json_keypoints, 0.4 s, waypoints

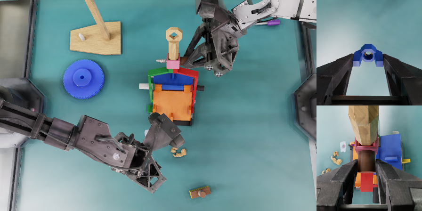R 88 -48 194, -21 71 -67, 94 -4 -33, 19. L -144 68 75, -2 -6 -100, -72 -69 5, 32. Camera -156 -7 792, 22 4 -97, 0 -100 -5
{"right": {"points": [113.1, -133.8, 274.6, 69.4, -47.7, 200.7, 106.5, -49.1, 187.6]}, "left": {"points": [-142.0, 75.2, 194.6, -162.4, 50.2, 76.1, -125.3, 86.1, 73.4]}}

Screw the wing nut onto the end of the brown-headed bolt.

{"right": {"points": [113.0, -133.7, 274.6, 78.4, -47.8, 197.6, 97.3, -48.6, 191.0]}, "left": {"points": [-79.6, 107.9, 259.1, -89.5, 51.1, 153.3, -79.8, 66.9, 145.9]}}
